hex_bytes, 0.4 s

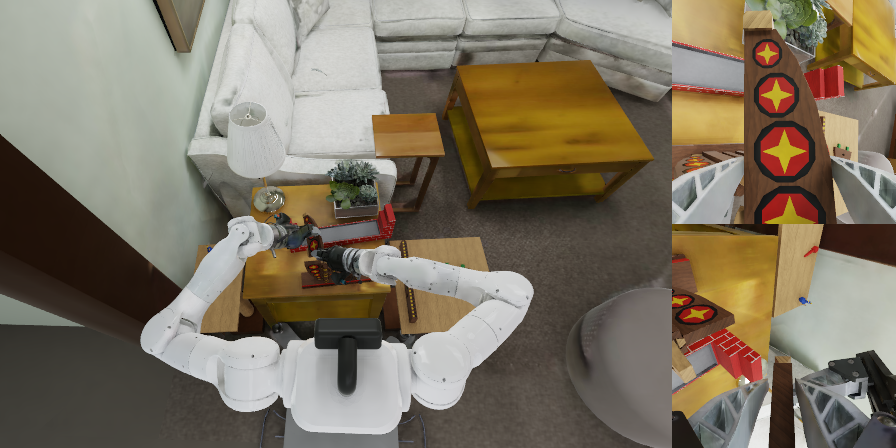R -78 1087 510, -73 56 39, -65 -75 -13, 27. L -94 1080 562, 58 72 38, 75 -66 12, 57. Camera 1389, -1 87 50, 100 1 0

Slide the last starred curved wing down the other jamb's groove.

7FE7FA867800800800CAC800800800800800800D99
